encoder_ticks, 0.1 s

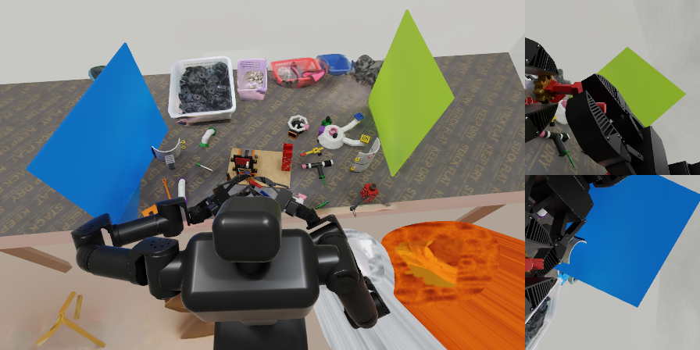R joints 23 -25 11 -145 3 3 34, 328 -7 235, 52 85 8, 75 -50 43, 31. L joints -46 71 -82 -132 8 -10 21, 361 9 202, 53 -85 9, -60 -45 -67, 30. Camera -167 -34 1178, 49 0 -87, -3 -100 -1
2311,1766,2168,397,2082,2082,2439,31,1526,2853,1111,541,2136,1936,2287,30

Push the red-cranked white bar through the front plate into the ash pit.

2311,1767,2168,397,2082,2082,2439,26,1526,2853,1111,541,2136,1936,2287,0
